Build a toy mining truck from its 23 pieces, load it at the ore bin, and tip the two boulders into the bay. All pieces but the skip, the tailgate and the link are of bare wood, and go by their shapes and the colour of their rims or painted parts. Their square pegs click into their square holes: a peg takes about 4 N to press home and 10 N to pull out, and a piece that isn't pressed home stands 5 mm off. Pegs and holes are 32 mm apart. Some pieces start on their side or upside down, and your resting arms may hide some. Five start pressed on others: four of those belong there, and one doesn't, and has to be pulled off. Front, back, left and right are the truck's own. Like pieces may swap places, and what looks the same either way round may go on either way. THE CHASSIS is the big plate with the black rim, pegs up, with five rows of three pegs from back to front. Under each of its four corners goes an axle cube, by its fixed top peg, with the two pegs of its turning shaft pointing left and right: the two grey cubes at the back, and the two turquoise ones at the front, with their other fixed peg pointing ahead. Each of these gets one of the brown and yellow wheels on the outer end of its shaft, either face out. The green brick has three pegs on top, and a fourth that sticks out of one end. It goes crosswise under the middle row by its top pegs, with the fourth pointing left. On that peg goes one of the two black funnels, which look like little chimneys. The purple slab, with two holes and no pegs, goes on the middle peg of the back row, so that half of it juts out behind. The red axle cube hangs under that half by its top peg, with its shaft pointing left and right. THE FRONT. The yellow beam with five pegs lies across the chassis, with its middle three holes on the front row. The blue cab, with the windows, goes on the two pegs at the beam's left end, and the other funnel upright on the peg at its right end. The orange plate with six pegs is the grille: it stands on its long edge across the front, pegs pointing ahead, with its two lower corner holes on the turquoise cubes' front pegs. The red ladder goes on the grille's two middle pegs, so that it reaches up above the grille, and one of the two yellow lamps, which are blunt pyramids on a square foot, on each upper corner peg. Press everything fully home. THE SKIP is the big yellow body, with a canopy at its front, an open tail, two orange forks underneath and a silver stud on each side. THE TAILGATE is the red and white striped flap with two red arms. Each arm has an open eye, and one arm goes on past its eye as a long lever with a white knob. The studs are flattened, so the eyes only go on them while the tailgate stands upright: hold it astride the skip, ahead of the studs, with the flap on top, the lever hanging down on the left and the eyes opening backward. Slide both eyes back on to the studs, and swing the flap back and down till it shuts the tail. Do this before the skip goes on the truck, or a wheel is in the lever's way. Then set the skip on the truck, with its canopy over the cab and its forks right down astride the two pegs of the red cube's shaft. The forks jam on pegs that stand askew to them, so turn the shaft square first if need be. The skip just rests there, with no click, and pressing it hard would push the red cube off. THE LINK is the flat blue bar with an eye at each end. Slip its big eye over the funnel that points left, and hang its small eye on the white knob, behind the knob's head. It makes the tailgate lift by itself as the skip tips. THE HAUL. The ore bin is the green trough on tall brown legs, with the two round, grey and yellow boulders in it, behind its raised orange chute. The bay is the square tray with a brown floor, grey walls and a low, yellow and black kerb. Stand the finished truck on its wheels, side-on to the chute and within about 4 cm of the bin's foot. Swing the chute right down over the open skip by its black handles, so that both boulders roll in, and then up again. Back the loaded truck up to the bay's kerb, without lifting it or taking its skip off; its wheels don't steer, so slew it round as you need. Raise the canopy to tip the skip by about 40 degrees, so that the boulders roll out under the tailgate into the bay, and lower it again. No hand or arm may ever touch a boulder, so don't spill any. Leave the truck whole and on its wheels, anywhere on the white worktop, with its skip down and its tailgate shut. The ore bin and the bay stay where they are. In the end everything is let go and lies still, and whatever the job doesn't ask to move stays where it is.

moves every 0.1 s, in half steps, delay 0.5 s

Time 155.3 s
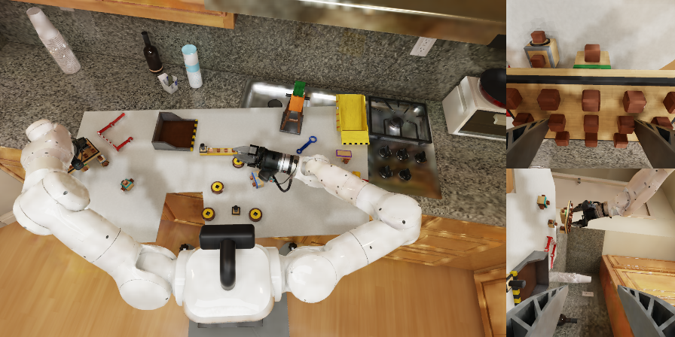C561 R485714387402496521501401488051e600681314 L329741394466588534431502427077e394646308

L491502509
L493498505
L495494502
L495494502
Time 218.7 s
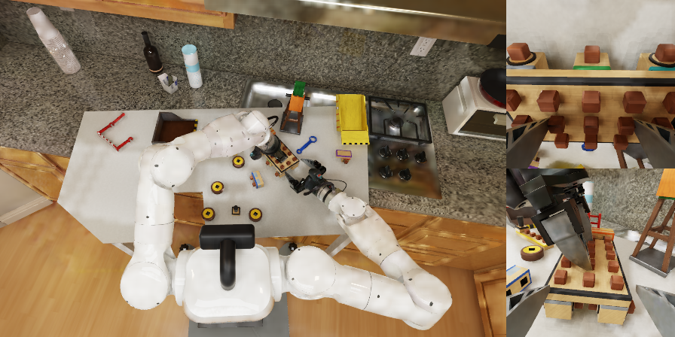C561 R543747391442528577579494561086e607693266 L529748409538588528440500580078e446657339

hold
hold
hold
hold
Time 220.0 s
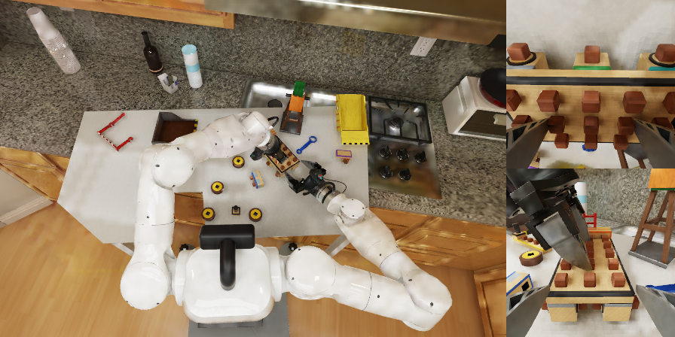C561 R542748391443527578581500559086e607693266 L530750409538588528441500580078e446657339

L498508499500500500510
L498506499499500502509
L496506498
L496506498
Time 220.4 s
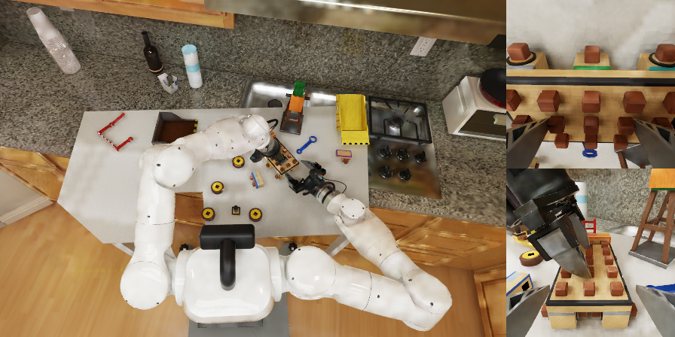C561 R542748391443527578581500559086e607693266 L530752408538588528440500580078e446658339

L496506498
L498504499
L499504497
L498504499
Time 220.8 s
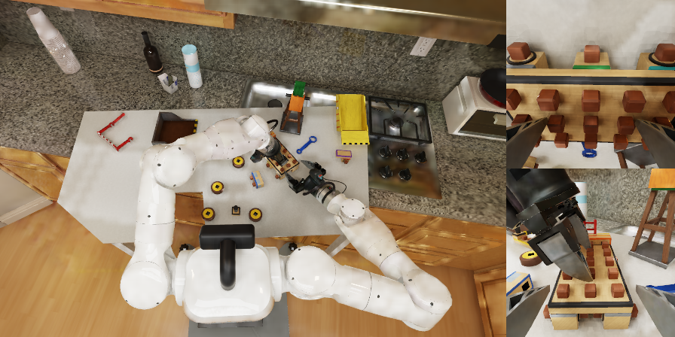C561 R542748391443527578581500559086e607693266 L530753409538588528441500580086e447659340

L498504499
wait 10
L486472488
L472442480
L454428489
L445436499
L432448507
L430450510
L459468506
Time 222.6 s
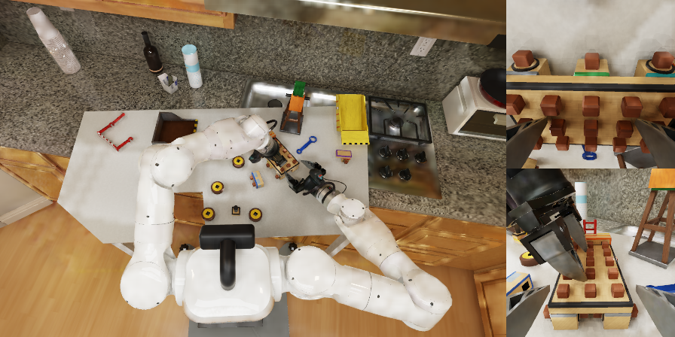C561 R542748391443527578581500559086e607693266 L528751407537589527440500580086e444657339

L489486504
L504496497
L503496499
L502494501
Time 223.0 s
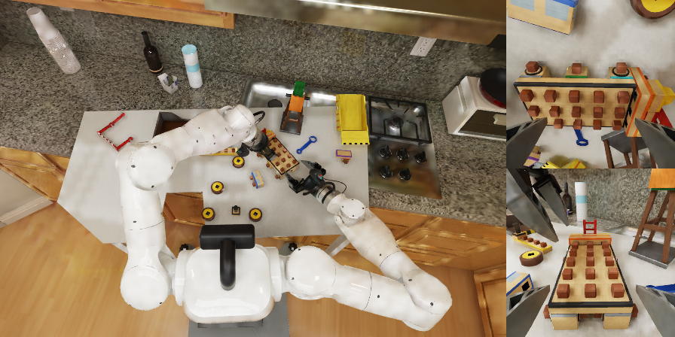C561 R542748391443527578581500559086e607693266 L516739407538589527441501580086e435650334

L502494501
L502496501
L502496501
hold
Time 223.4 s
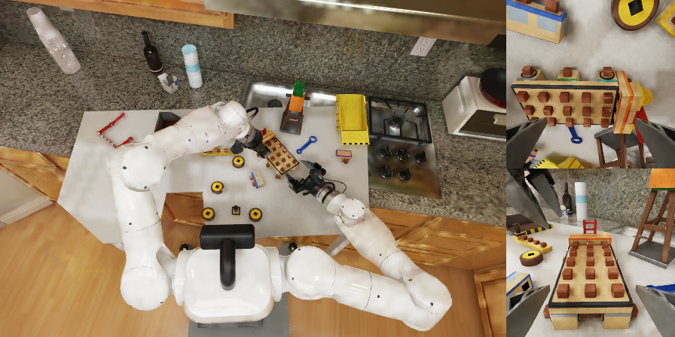C561 R542748391443527578581500559086e606693265 L512737408537589528440500580086e432648333

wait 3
R500466500
R500432500
R499410502
R497414501
R499414502
R500414500
R500446500e497492492
R498480499e500488500
hold
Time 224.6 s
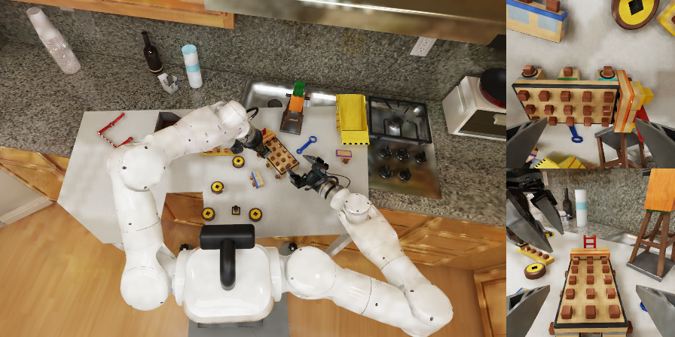C561 R542736391443528578581500559086e605693261 L512737408537589528440500580086e432648333

hold
hold
R502500501e500498500
R506502501e500492500
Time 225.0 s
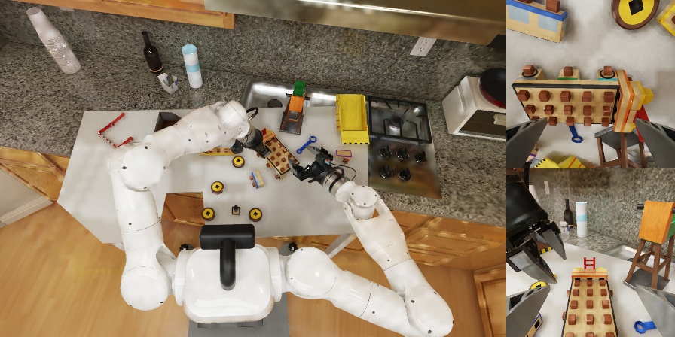C561 R542723391443527578581500559086e604693258 L512737408537588528440500580086e432648333

R513504502500502500500e499486497
R520506501498504499500e497478496
R522506500498506499500e496470494
R526508502500508500500e496464496
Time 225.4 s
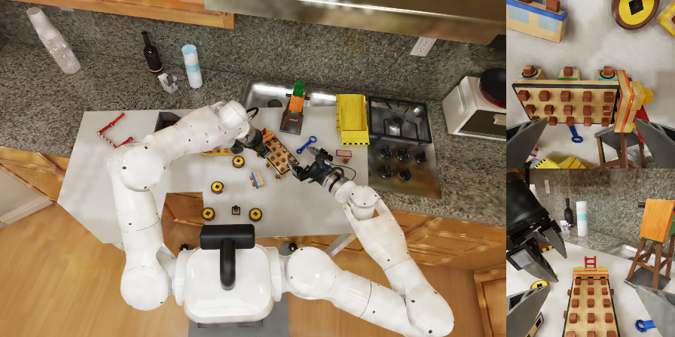C561 R542723390443527578581500559086e604692258 L512737408537588528440500580086e432648333

R526510502501506498500e496460498
R527512500499506497500e495454502
R528512503499506497500e494448508
R525512503500506496500e493444514
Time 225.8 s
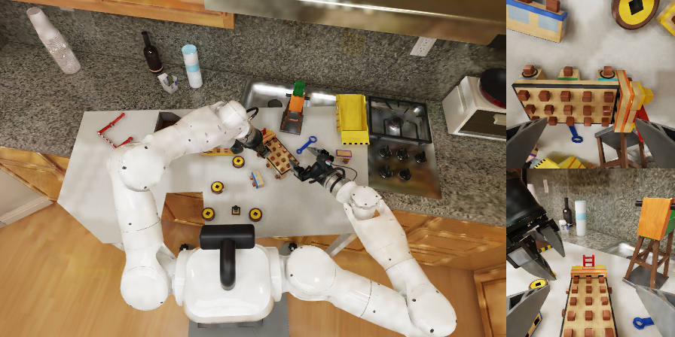C561 R544724390444528578581500558086e604689258 L512737408537588528440500580086e432648333

R521512503e493444519
R514514503e491444527
R509516504500500496500e492446534
R504516506e491448540
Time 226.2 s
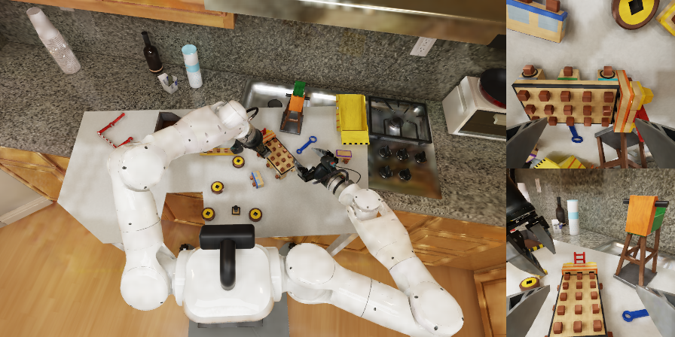C561 R549725391448527581584499555086e603680258 L512737408537588528440500580086e432648333

R495516506e490452547
R488520505499496497500e490456551
R481520506e491464554
R479520505499496502500e490470556
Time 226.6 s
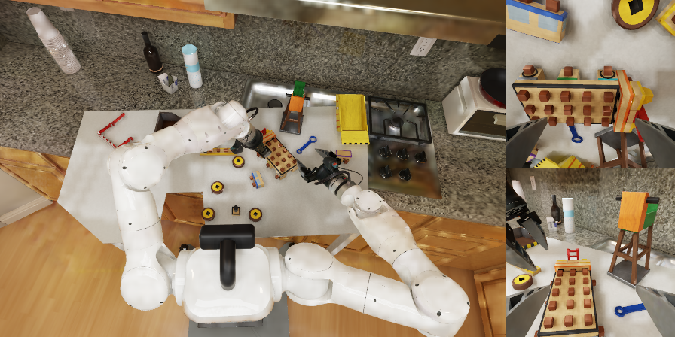C561 R552727391450528582585497553086e602669262 L512737408537588528440500580086e432648333

R476522504498494504500e490476556
R474524503497494501500e492482552
R474520503499494502500e492486547
R477516502e493490541
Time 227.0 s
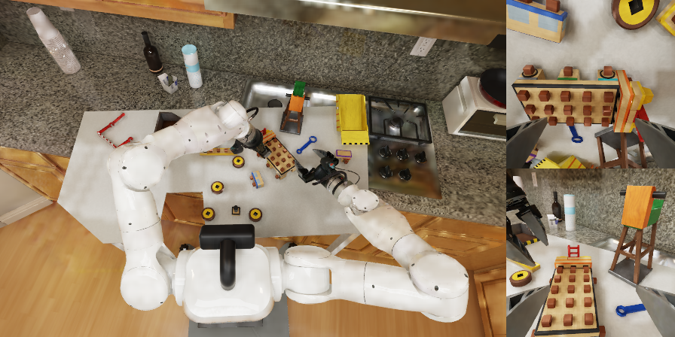C561 R550730393449528581584496554086e600660271 L512737408537588528440500580086e432648333

R481516502498496504500e495494533
R486510502e497496525
R493508501e497498514
Re497498505
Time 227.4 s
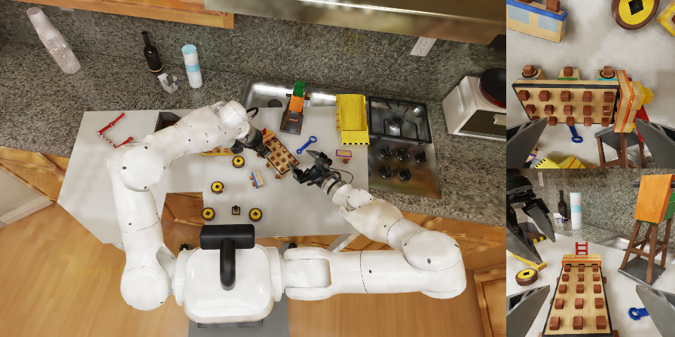C561 R544734393445528579582498557086e598655282 L512737408537588528440500580086e432648333

hold
hold
hold
hold
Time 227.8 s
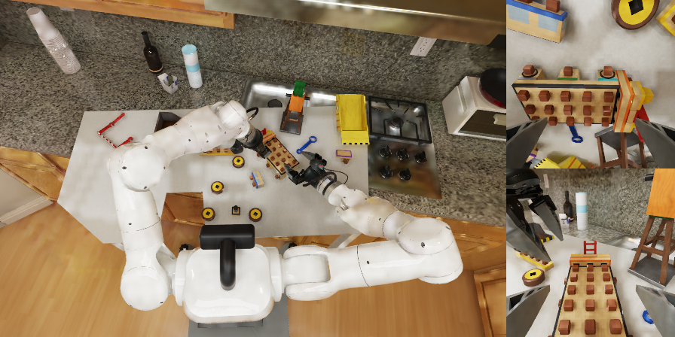C561 R540736394443527577580500559086e597654288 L512737408537588528440500580086e432648333

R500520500
R500536500
R501540498
R502520501
R502516501
R501518503
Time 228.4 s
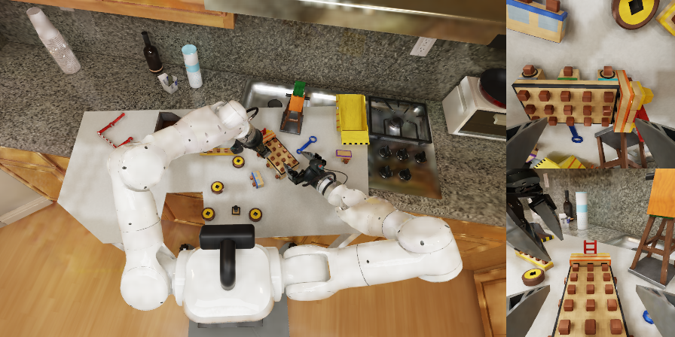C561 R540737394443527578580500559086e597655289 L512737408537588528440500580086e432648333

R502520501
R502516501
R502516501
R502516501
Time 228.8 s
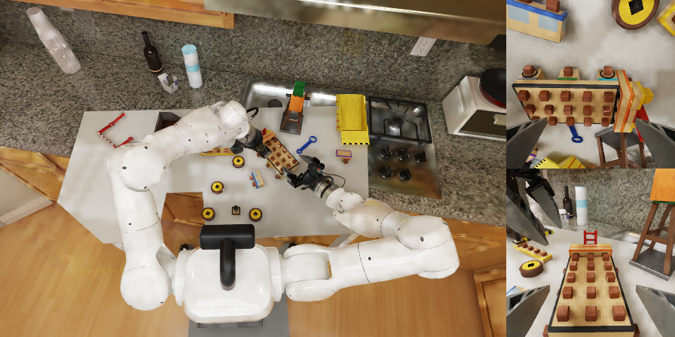C561 R540743394443527578581500559086e599659291 L512737408537588528440500580086e432648333

R502516501
R502512501
R502506501
hold
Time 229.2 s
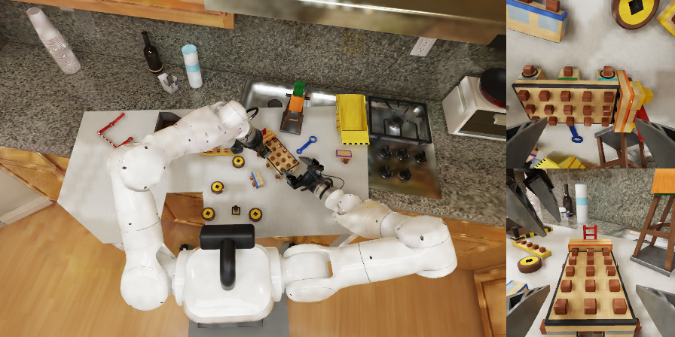C561 R540746394443527578581500559086e601662292 L512737408537588528440500580086e432648333

hold
hold
hold
hold
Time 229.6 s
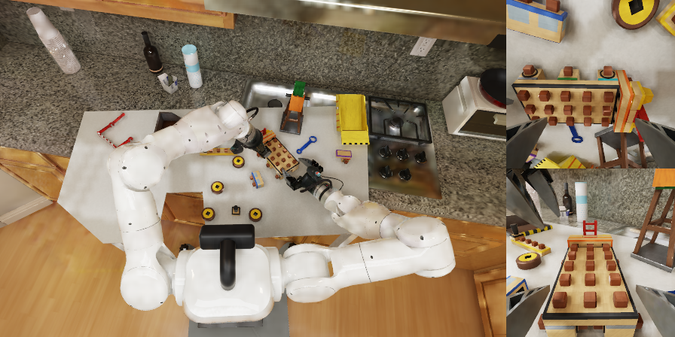C561 R540749394443527578581500559086e602665293 L512737408537588528440500580086e432648333

R494508504
R488516505
R481514515
R482510522
R486504520
R489504517
R490504515
R491504513
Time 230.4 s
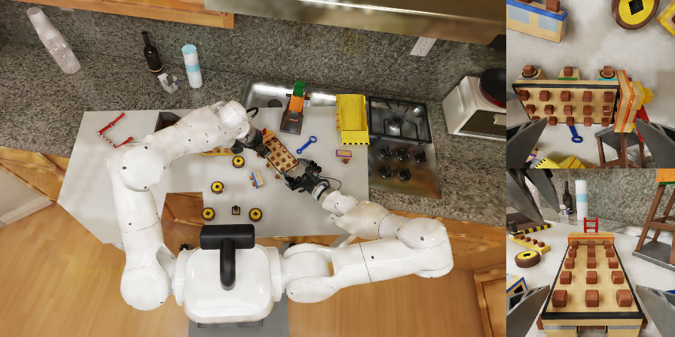C561 R539751395443527577580500559086e603668293 L512737408537588528440500580086e432648333

R494504513
R492504512
R496502509
R496500507
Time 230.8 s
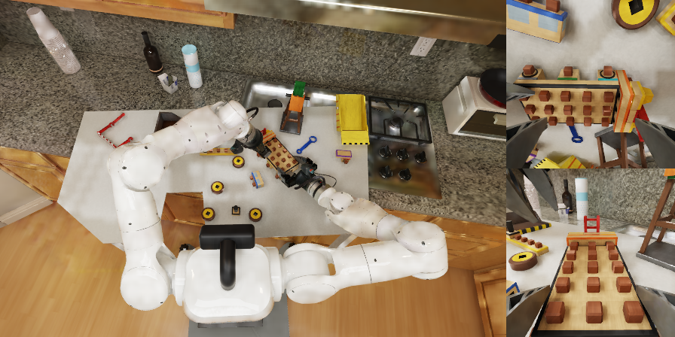C561 R536752399443527577580500559086e605675293 L512737408537588528440500580086e432648333

R496502507
R496502503
hold
R500502500501500498460
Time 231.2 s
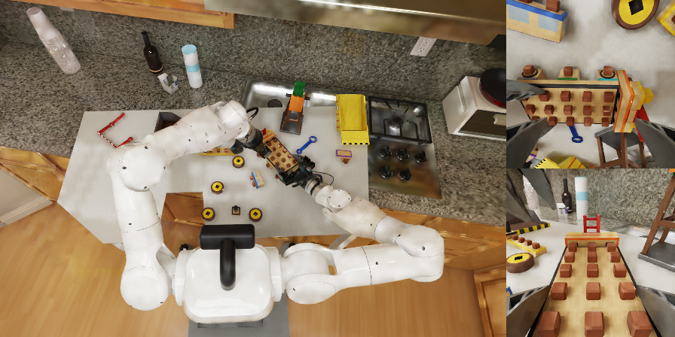C561 R534753401443527577580500559086e607681292 L512737408537588528440500580086e432648333

R500502500501500498460
R498502499498500499460
R499502497498500499460
R501502498500500500460
